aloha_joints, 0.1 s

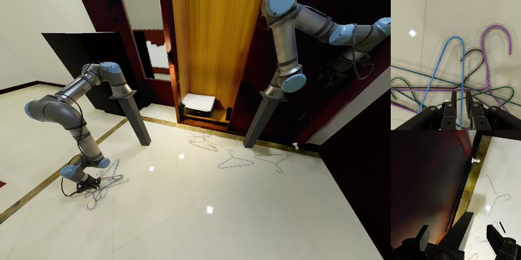R joints -193 -56 -142 -72 110 -14, -94 -860 797, 32 -9 -94, -95 -3 -32, 87. L joints -277 -192 -67 -13 90 -45, -559 846 77, 1 0 -100, -61 79 -1, 17. Camera -891 -8 1075, 73 2 -68, 3 -100 0
[-4.839, -3.351, -1.171, -0.222, 1.564, -0.790, 0.20, -3.364, -0.981, -2.487, -1.254, 1.917, -0.252, 1.00]

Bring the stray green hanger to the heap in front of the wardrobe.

[-4.839, -3.351, -1.171, -0.222, 1.564, -0.790, 0.20, -3.423, -1.225, -2.496, -1.022, 1.876, -0.241, 1.00]
